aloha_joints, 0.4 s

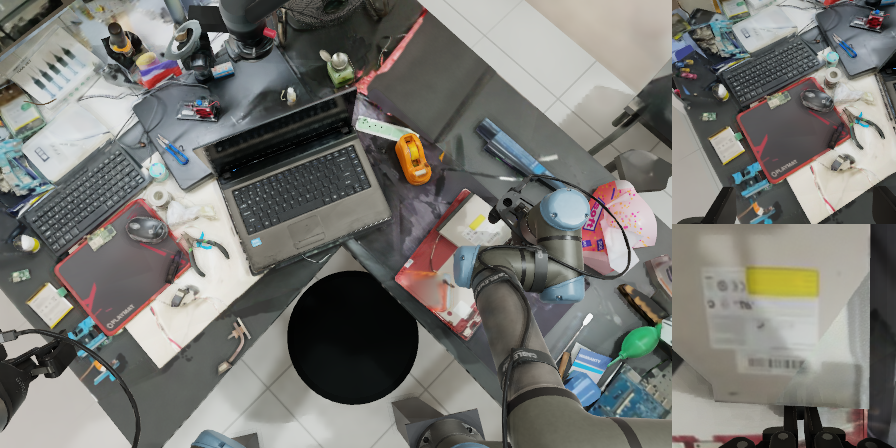R joints -104 -103 -124 -45 90 -50, 412 -523 32, 0 0 -100, 58 -82 0, 9. L joints -45 -53 -111 -84 72 40, 372 346 423, 49 2 -87, 2 -100 -1, 88. Camera 277 -89 1241, 21 -5 -98, -21 -98 0
[-0.781, -0.928, -1.935, -1.473, 1.255, 0.704, 1.00, -1.820, -1.798, -2.161, -0.780, 1.565, -0.868, 0.10]

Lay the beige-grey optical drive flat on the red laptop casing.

[-0.781, -0.928, -1.935, -1.473, 1.255, 0.704, 1.00, -1.820, -1.809, -2.166, -0.764, 1.565, -0.875, 0.00]
